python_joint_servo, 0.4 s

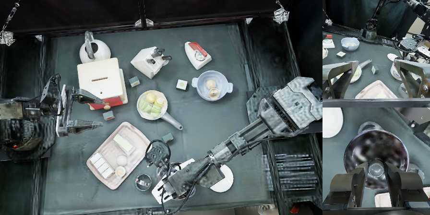R joints 27 22 -8 0 77 86, -217 -70 109, 1 -4 -100, -53 85 -4, 25. L joints 7 -42 66 40 -18 -52, -2 143 236, -8 -98 -19, -96 3 27, 66. Camera -191 -25 909, 27 -2 -96, -9 -100 -1
right.servo_j([0.478, 0.382, -0.145, 0.006, 1.350, 1.504])
right.gripper.move(0.025)
left.servo_j([0.115, -0.727, 1.161, 0.706, -0.309, -0.914])
left.gripper.move(0.066)

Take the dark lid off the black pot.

right.servo_j([0.482, 0.366, -0.129, 0.007, 1.346, 1.504])
right.gripper.move(0.000)
